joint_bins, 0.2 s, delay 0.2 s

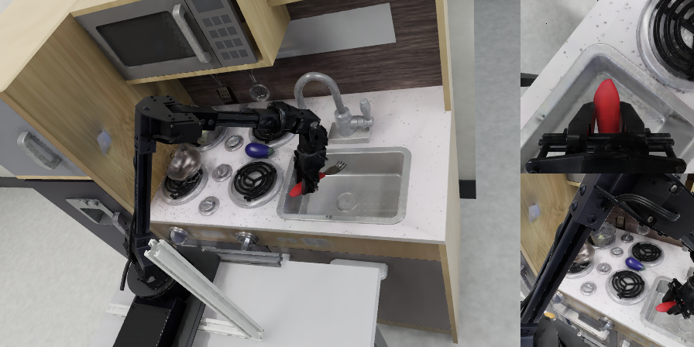R joints -39 37 6 7 66 8, 258 -185 39, -20 29 -93, 79 62 2, 25. Camera -206 -498 700, 53 46 -72, 26 -89 -37

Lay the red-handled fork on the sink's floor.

127 146 119 128 118 126 73
